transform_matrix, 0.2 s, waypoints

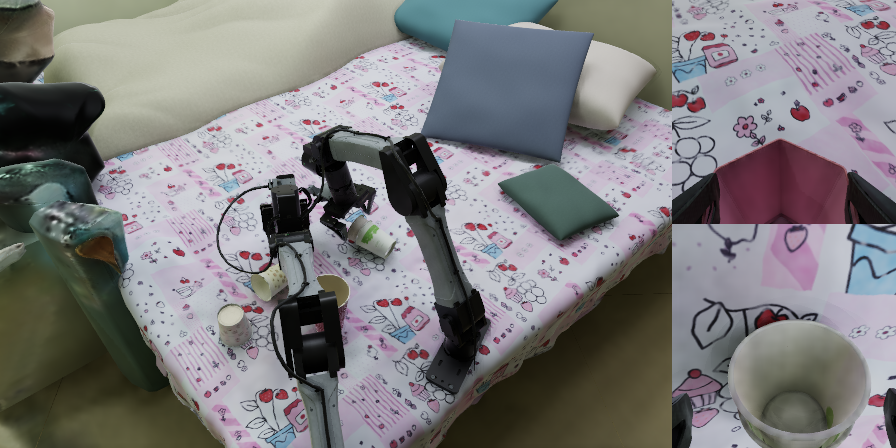R 350 -386 45, -23 -13 -96, -10 -98 16, 97. L 504 -303 89, 63 -66 -40, -72 -69 0, 62. Camera -64 360 901, 37 -60 -71, -85 -53 0
right matrix: 0.967 -0.104 -0.234 0.350 -0.137 -0.982 -0.131 -0.386 -0.216 0.159 -0.963 0.045; gripper: 0.097
left matrix: 0.276 -0.723 0.633 0.504 -0.290 -0.690 -0.663 -0.303 0.916 -0.001 -0.400 0.089; gripper: 0.062

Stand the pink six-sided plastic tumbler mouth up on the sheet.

right matrix: 0.963 -0.118 -0.240 0.336 -0.151 -0.981 -0.124 -0.391 -0.221 0.156 -0.963 0.029; gripper: 0.098
left matrix: 0.289 -0.715 0.636 0.503 -0.290 -0.699 -0.654 -0.302 0.912 0.004 -0.409 0.082; gripper: 0.060
